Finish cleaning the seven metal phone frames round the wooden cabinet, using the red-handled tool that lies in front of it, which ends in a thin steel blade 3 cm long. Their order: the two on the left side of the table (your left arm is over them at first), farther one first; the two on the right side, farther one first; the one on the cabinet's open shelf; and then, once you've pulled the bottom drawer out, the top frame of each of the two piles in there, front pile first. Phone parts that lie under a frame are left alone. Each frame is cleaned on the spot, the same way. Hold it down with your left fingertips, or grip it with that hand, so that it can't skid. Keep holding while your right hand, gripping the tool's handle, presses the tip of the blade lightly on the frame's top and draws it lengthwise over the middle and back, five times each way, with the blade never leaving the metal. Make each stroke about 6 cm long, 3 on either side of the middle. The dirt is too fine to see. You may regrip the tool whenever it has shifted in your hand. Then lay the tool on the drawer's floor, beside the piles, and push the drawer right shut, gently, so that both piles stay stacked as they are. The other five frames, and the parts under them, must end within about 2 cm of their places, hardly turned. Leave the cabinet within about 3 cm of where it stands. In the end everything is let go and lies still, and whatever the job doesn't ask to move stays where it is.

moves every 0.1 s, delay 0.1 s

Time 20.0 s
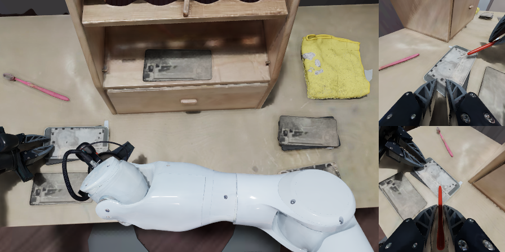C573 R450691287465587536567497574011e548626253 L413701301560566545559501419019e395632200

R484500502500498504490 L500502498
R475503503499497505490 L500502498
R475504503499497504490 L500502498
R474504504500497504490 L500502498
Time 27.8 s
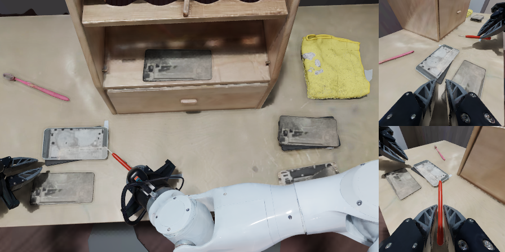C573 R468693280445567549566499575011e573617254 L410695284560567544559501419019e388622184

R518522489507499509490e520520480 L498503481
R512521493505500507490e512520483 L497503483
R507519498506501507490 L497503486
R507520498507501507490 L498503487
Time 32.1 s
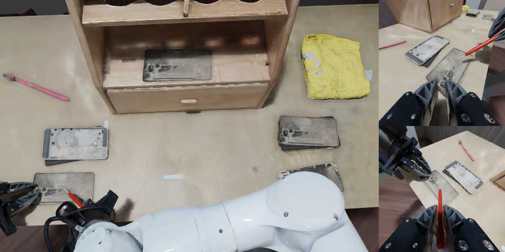C573 R440687260453580536560500580011e545627252 L408701271560567544559501419019e388619176

R500505501 L499506501
R500504500 L500505500
R500502500 L500504500
L500503499
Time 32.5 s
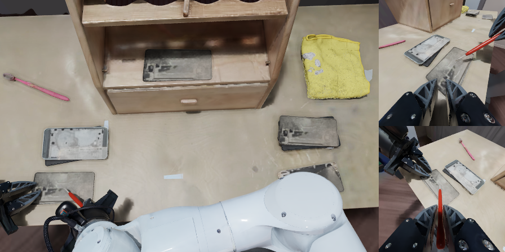C573 R440688260453581536560499580011e545627252 L408702272561566544558501419019e388621177

L500503498
L500503497
L500503497
L500503497
L500503497
L500503497
L500503498
L500503498
L500503497
L500503497
L500503497
L500503497
R505504501500501498490 L500503497
R510507501500501497490 L500503497
R514506500499501496490 L500503497
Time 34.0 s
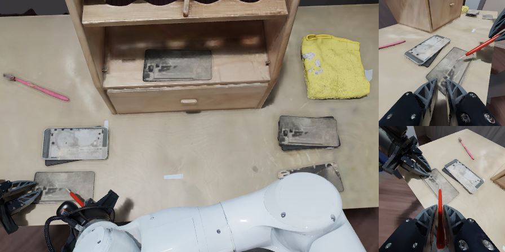C573 R441689260454581537561498579011e545627252 L408702272561566544558501419019e388621177

R516505500499502496490 L500503497
R516502499498502496490 L500503497
R516501498498502495490 L500503497
R498502500499500499490 L500503497
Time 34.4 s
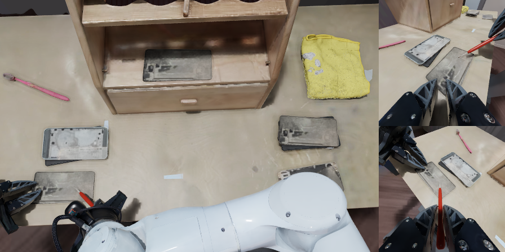C573 R446690260460584536562496578011e546627252 L408702272561566544558501419019e388621177

R480503502499497503490 L500503497
R474504503499497504490 L500503497
R476505504500498504490e487506495 L500503497
R475505503500498504490e487507494 L500503497
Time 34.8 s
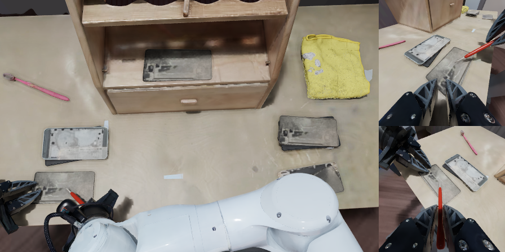C573 R439691260456583534560499580011e543627252 L408702272561566544558501419019e388621177

R475505501499497504490 L500503497
R496502500499499500490 L500503497
R519499500499502495490 L500503497
R528497498499503494490 L500503497
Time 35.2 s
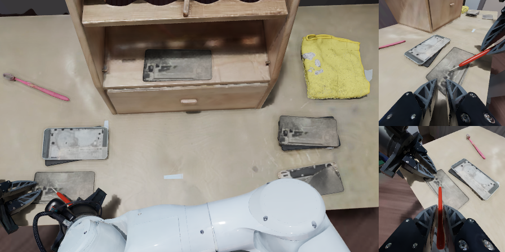C573 R434693260453582532558501581011e540629250 L408702272561566544558501419019e388621177

R527496499499503494490 L500503497
R527496498499503494490 L500503497
R527496499500503494490e513504498 L500503497
R505499500500500499490e503505497 L500503497
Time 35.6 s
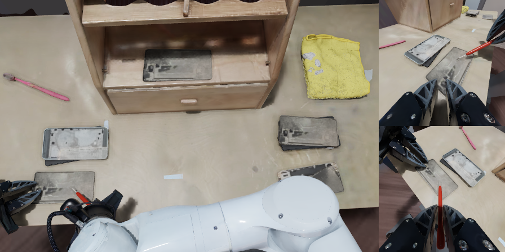C573 R445692260463586534562496578011e544629251 L408702272561566544558501419019e388621177

R483503500499498503490 L500503497
R475504502499498504490 L500503497
R475504502499497504490 L500503497
R476505503499497504490 L500503497
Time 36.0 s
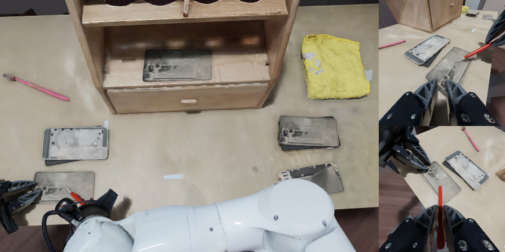C573 R439692260459585531560500580011e542630250 L408702272561566544558501419019e388621177

R476505503500498504490 L500503497
R497502501500500500490 L500503497
R518499498499502495490 L500503497
R528498498499503494490e514507498 L500503497
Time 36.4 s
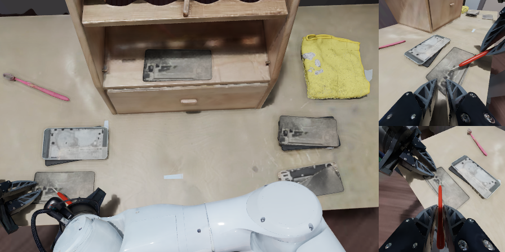C573 R435694260456585530559501581011e539630249 L408702272561566544558501419019e388621177

R527496499499503494490e514507497 L500503497
R526497496498503494490 L500503497
R526496497499502494490 L500503497
R506499499499500498490 L500503497
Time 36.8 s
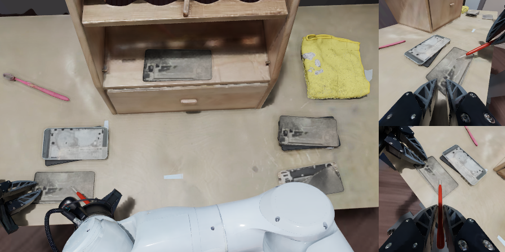C573 R446693259466589531562497578011e543632249 L408702272561566544558501419019e388621177

R484502502500498503490 L500503497
R474504504500498505490 L500503497
R475505502499498505490 L500503497
R476505503499497504490 L500503497
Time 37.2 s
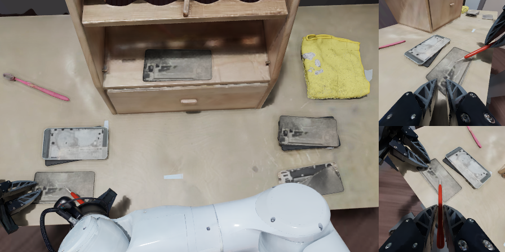C573 R440693260461587529560500580011e541632248 L408702272561566544558501419019e388621177

R475505503500497504490 L500503497
R497502502500500499490 L500503497
R519499499499502495490 L500503497
R527497498499503494490 L500503497
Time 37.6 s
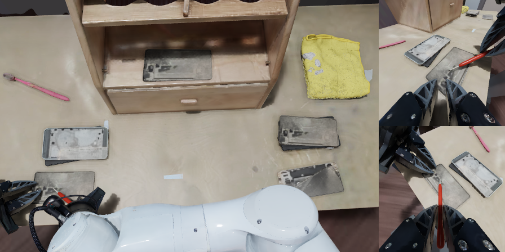C573 R435695260459587528559501581011e537631248 L408702272561566544558501419019e388621177

R528496498499503494490 L500503497
R527496497499502494490 L500503497
R527496498499502493490 L500503497
R505499501500501498490 L500503497
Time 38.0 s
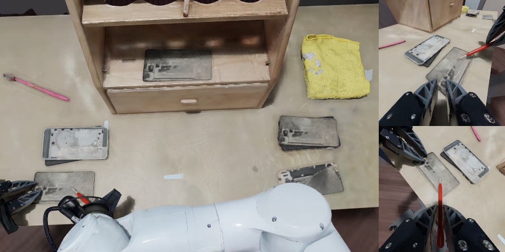C573 R446694259469591528562497579011e542632249 L408702272561566544558501419019e388621177

R483502503500498503490 L500503497
R475504502499497505490 L500503497
R475505502499498505490 L500503497
R475506503500498505490 L500503497
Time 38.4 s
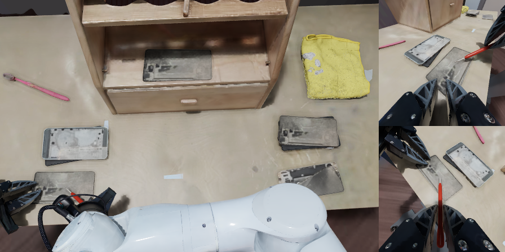C573 R440694260465590527560500580011e539631248 L408702272561566544558501419019e388621177

R475506502500497504490e485495500 L500503497
R497502501499500499490e496496502 L500503497
R519498501500502495490 L500503497
R528496499499503494490 L500503497
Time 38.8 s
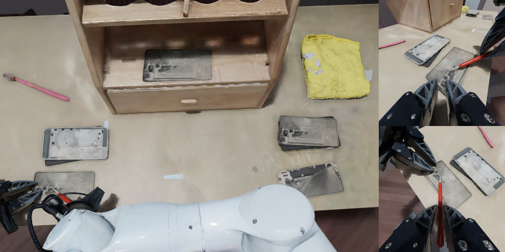C573 R435696260462589525559502581011e536631248 L408702272561566544558501419019e388621177

R528496498499503493490 L500503497
R527495498499502493490 L500503497
R526496498499502494490 L500503497
R505499501500500499490 L500503497
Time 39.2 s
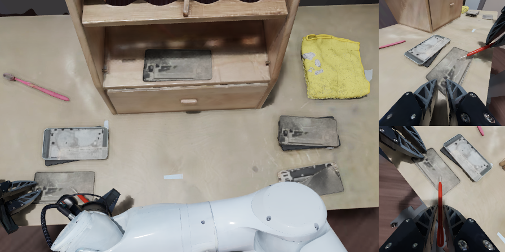C573 R446694259472593525562497579011e539630249 L408702272561566544558501419019e388621177

R484502503500498503490e491491505 L500503497
R475504503500498504490e485491503 L500503497
R476504505500498504490 L500503497
R475505503500497505490 L500503497
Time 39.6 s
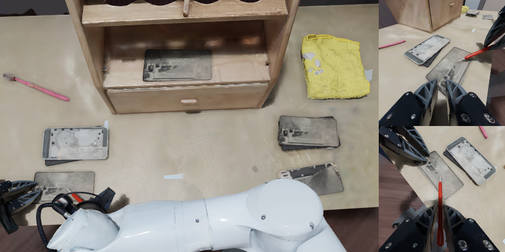C573 R440695259468592524560500580011e537629250 L408702272561566544558501419019e388621177

R475506504500497505490 L500503497
R497503500499500500490 L500503497
R519499499499503494490 L500503497
R527496498499503493490 L500503497
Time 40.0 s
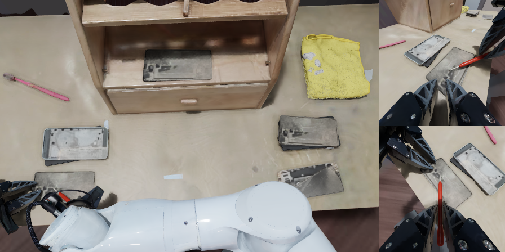C573 R436697260466591523559502581011e534628249 L408702272561566544558501419019e388621177

R527496498499502493490 L500503497
R529495499499502493490 L500503497
R528495499500502493490 L500503497
R519496500500502496490e507487509 L500503497
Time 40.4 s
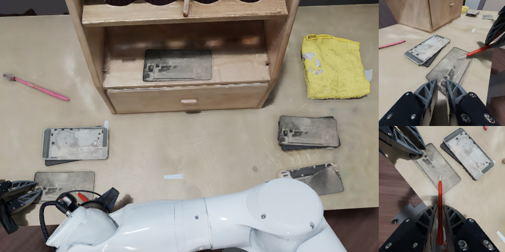C573 R447695259476594523562496578011e538628251 L408702272561566544558501419019e388621177

R507490500e503482511 L500503497
R503485503 L500503497
R501488502 L500503497
R500489501 L500496497
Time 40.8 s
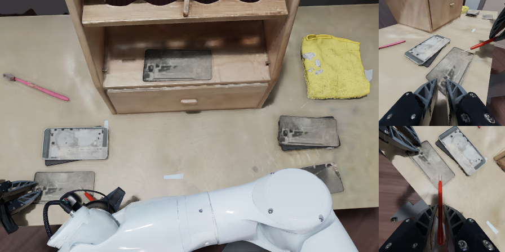C573 R450692259479595523563495578011e539623254 L408702272561566544558501419019e388621177

R501488501e499482509 L500489497
R501491501e498480509 L500486500
R501495503 L500485504
L500487504
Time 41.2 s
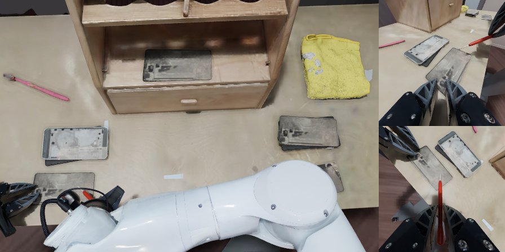C573 R450689259479595523563495577011e539618256 L408700271560567543558499419019e387619176

L501490503
Re498491503 L501493504
Re498491503 L501495504
L500495504
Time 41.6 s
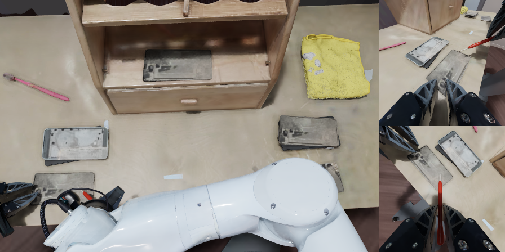C573 R450688259479595523563495578011e539617257 L408698271560567543558500419019e387618175

L500496503
L501496503
L500496503
L500497502
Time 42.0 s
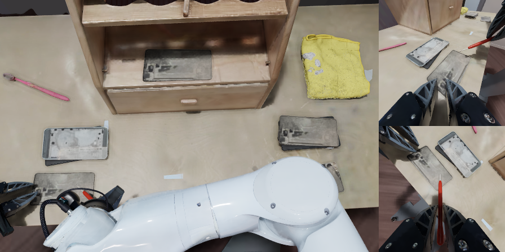C573 R450688259479595523563495578011e539616257 L408698271561567543558500419019e387618175

L500498501
hold
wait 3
R505501501501501500490 L504499501
R510501502502502501490 L508497502
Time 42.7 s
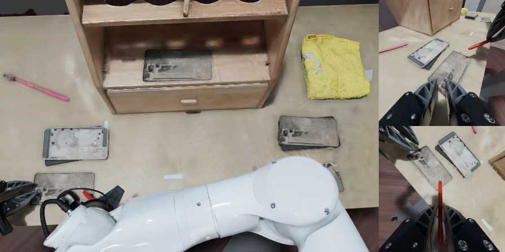C573 R450688259479595523563495578011e540616257 L408697271561566544558500419019e387617175

R522501506504504503490 L516494504
R530501508505505504490 L523491505
R535502508506505504490e535495503 L529488505500502500500
R535502507506506504490e534494502 L532487506
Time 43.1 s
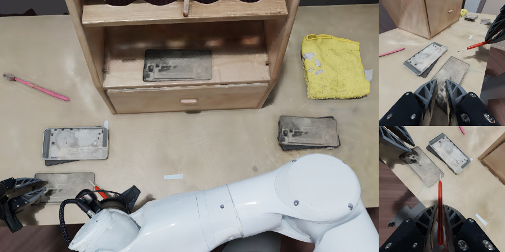C573 R459688261475592530568494573011e548616258 L415695273561567543558500419019e387617175

R536502508506506503490 L533487507
R536502508506506504490 L534487507501501499500
R535501508506506504490 L533488506
R535502506505506504490 L533489506500502499500
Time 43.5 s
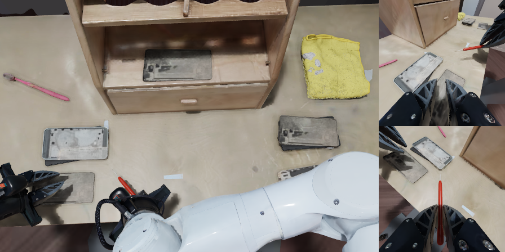C573 R472688265472587541574492567011e562615258 L428689276561566543557500418019e387617175

R535502506505506504490 L534490506
R536503506505506504490 L534491507
R536503506505506504490 L535494506501501499500
R536503506505506504490 L535496506
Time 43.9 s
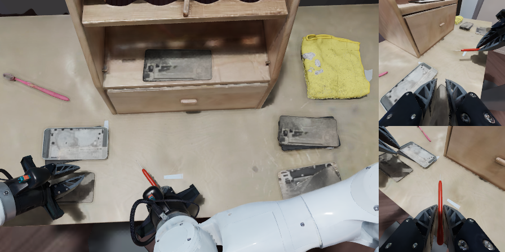C573 R485688269470581550580493560011e576614254 L441686279562566542556500417019e388620178

R536503506505506504490 L535498506500502499500
R536503506505506504490 L535498507
R536503506505506504490 L535499507
R536504506505507504490 L535499506501502500500
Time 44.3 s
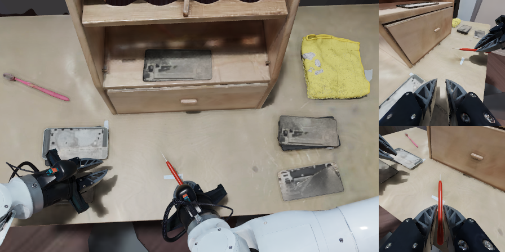C573 R498689272469575559585494552011e589613248 L454685282564565541555499416019e390626182

R535507506505507503490e528503474 L535498507
R535510505505506503490e526504473 L534498508
R535513505505506504490 L535498507501501499500
R535514505505506504490 L535499506
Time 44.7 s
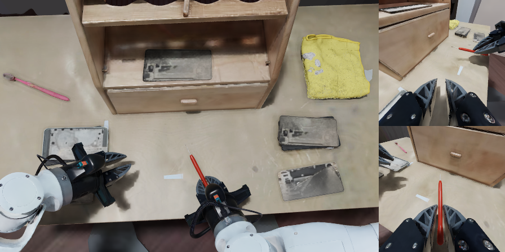C573 R511690276469567567589496545011e600613239 L467684285564565541553500415019e395633187

R536515506504507503490 L534499506500501499500
R537515506504507503490 L535498506
R533515506505506503490 L534499508501502500500
R530516505505505502490 L533500507
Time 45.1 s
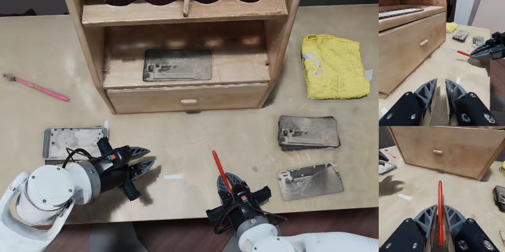C573 R523695279471560574593499537011e607613231 L481684288566564540552500415019e401640193

R520516503506503501490e504510486 L532500507
R513517501506502501490e500513490 L533500506500501499500
R508517499507502502490 L533500507
R505516498509501502490 L531501507
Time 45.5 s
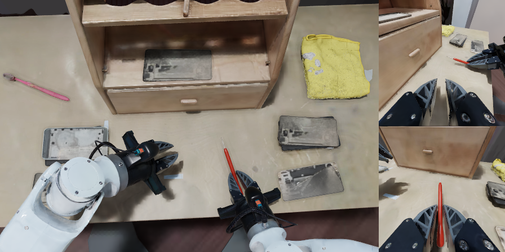C573 R529699281471551581594500534011e608617227 L494683291567563539551500414019e409646200

R504513497508500502490 L532500507500501500500
R504511496506500501490 L532500507
R504507497 L532501507500501500500
R504506497 L532501506
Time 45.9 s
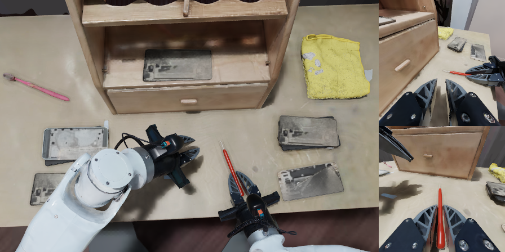C573 R529702281469540586594500534011e606621227 L507683294568563539550500413019e417650206

R504498498 L532501506500501500500
R505493498 L532500507
R510486500498502499490 L531501507500502500500
R514482502496504499490 L531501507
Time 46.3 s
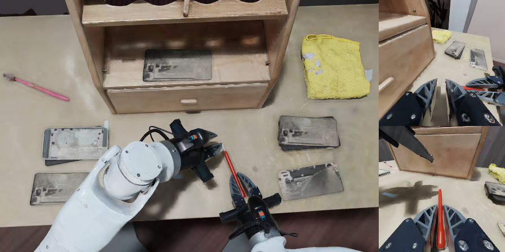C573 R530701280470541586594500533011e607620226 L520682297569562538549499413019e427652213

R521481503494506499490 L530502506
R526481505494508500490 L531503506
R531483506493509500490e517480479 L530506506501501501500
R531486505492509499490e516481477 L529507506e520497514
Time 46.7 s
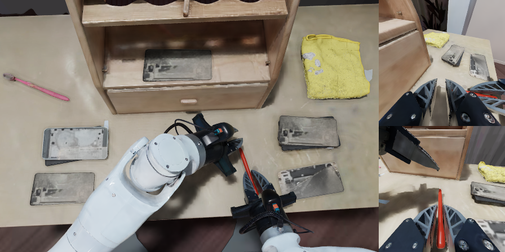C573 R539695281478550584597502525011e613612221 L533683300569562537547500412019e436653218

R533486505492510499490 L528509506500501500500e520497513
R532486505492509500490 L529510506
R532485507493509499490 L528512506
R533485507493509499490 L528512505500501501500
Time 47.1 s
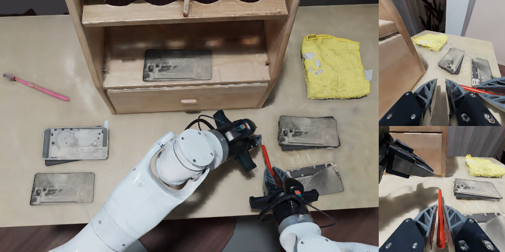C573 R551690282489561579599503512011e618605213 L545685303570561536546500411019e445652223

R532486506492509499490 L527512506
R533485506492509499490 L527512506500501500500
R530485507494508499490 L523511505
R526487506495508499490 L517510504
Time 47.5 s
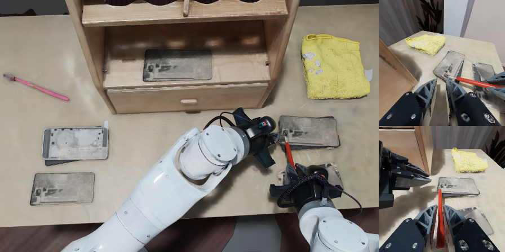C573 R563686284499571571600502499011e621598207 L556689305571561535545499411019e454650227

R521490505496506499490 L514507504
R512493504499503499490 L508504502
R511495503499503500490 L506504502501501501500
R513496502497503500490 L506504502
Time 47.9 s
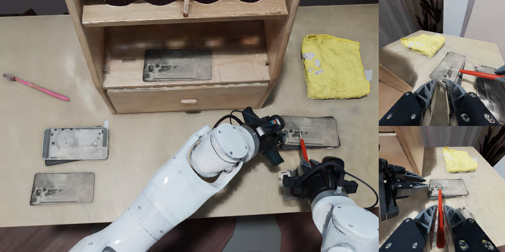C573 R570683285504574567600501492011e622596204 L561691307571561535545499411019e459649228

R514495503497503499490 L507504501
R512495503498503499490 L506503500
R511496502499503499490 L505503501
R509497502 L503502501
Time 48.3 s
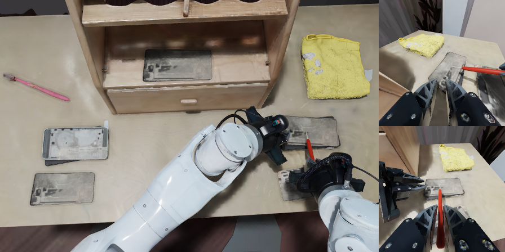C573 R573682285506577563599501489011e623595203 L563692307571561535544500410019e461648229

R509498502499502499490 L504502501
R510498501498503499490 L505502501
R510497502499503499490 L505502501
R507498502 L502502501
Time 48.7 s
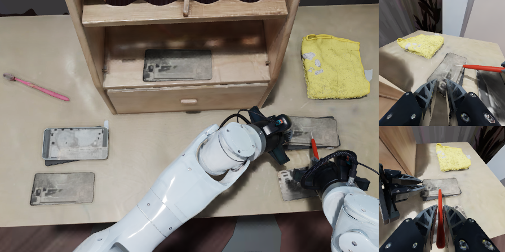C573 R575681286508578562599500486011e623594202 L565692308571561535544500410019e463648230

R505499501
R504500500
R503500500
R503499501
R503499501
R503500500
R502500500
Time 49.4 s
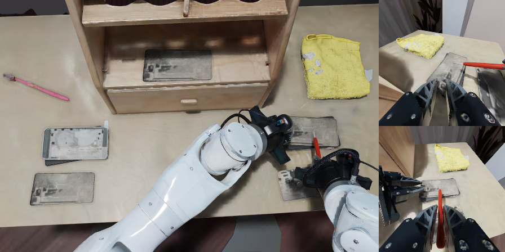C573 R576681286509578562599500485011e623594202 L565693308571561535544500410019e463647230

hold
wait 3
R501502500499498500490 L500504500500503500500
R501504500499497500490 L500508500500505500500
R502504500499497500490 L498510500500506500500
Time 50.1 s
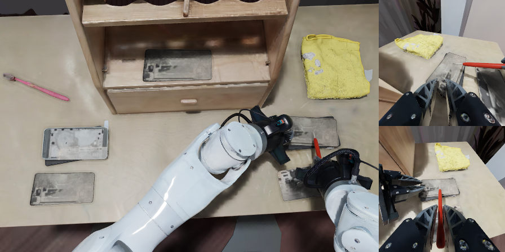C573 R577681286508579561599500487011e623594202 L565694308572561533542500409019e463647231

R501505499 L498510500499505500500
R502504500499498500490 L497510501499504501500
R501504499 L499508500500504500500
R502504499499497500490 L500507499
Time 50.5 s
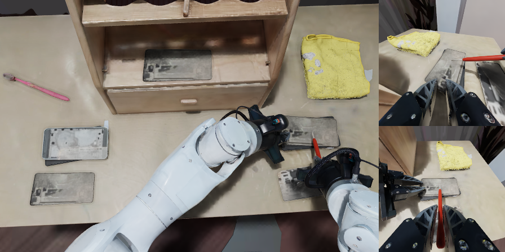C573 R577683286506579561600499490011e623594201 L565697308574561528535500406019e463645233

R501506499499496501490 L499507500
R502504500 L500506499
R501502499 L498507499
L497506498
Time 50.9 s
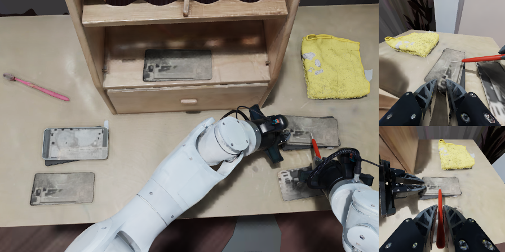C573 R577684286504580560600500494011e623593200 L566698308575560528534501406019e464644234

L497506498
L497506498
L497506498
L497506498
L497506499
L497506499
L497505499
L497505499
L497505499
L497505499
L497505499
L497505499
L497505499
L497505499
R506504499500501499490 L497504499
R512507499500502498490 L497504499
R515508499499503497490 L497504499
